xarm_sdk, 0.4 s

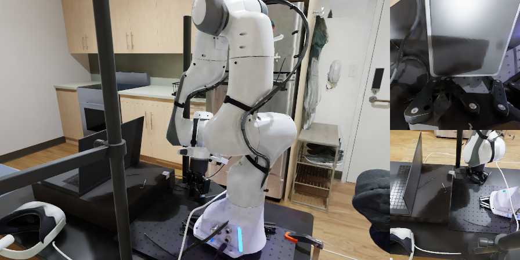R 233 -143 18, -2 23 -97, -85 52 14, 65. Camera -149 623 574, 43 -85 -30, -89 -45 0
arm.set_servo_cartesian([232.6, -142.9, 18.1, 171.7, 10.6, -122.9])
arm.set_gripper_position(630)

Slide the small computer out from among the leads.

arm.set_servo_cartesian([207.2, -165.3, 19.7, 171.6, 11.5, -121.3])
arm.set_gripper_position(623)
